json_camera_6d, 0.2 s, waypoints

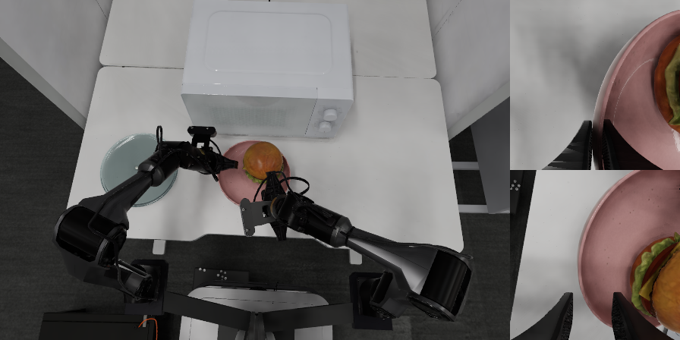R 35 86 844, -18 2 98, -15 -99 0, 28. L -100 -12 941, 34 12 93, 93 8 -35, 7. Camera 1000, -1 -31 -95
{"right": {"position": [0.035, 0.086, 0.844], "rotation": [-0.972, 0.153, -0.178, -0.155, -0.988, -0.003], "gripper": 0.028}, "left": {"position": [-0.100, -0.012, 0.941], "rotation": [0.117, -0.989, 0.086, 0.934, 0.080, -0.348], "gripper": 0.007}}

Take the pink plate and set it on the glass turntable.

{"right": {"position": [0.074, 0.101, 0.802], "rotation": [-0.975, 0.156, -0.159, -0.162, -0.986, 0.027], "gripper": 0.029}, "left": {"position": [-0.150, -0.016, 0.942], "rotation": [0.073, -0.993, 0.088, 0.939, 0.039, -0.342], "gripper": 0.000}}
